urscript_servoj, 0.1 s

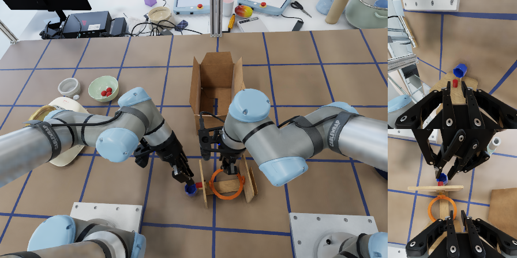R joints 121 -94 132 -132 -83 -68, 254 -29 106, -2 14 -99, 99 16 0, 25. L joints -99 -82 -138 -72 62 -109, 202 78 99, -41 -41 -82, 85 15 -50, 32. Camera 1 -2 775, 49 10 -87, 6 -100 -8
servoj([2.1093, -1.6409, 2.3126, -2.3111, -1.4423, -1.1897]) # right
rq_move(181) # right
servoj([-1.7301, -1.4330, -2.4131, -1.2486, 1.0870, -1.8965]) # left
rq_move(161) # left

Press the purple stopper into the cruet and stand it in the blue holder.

servoj([2.1065, -1.6784, 2.2732, -2.2343, -1.4422, -1.1933]) # right
rq_move(182) # right
servoj([-1.6885, -1.3949, -2.3997, -1.3171, 1.1032, -1.8533]) # left
rq_move(162) # left
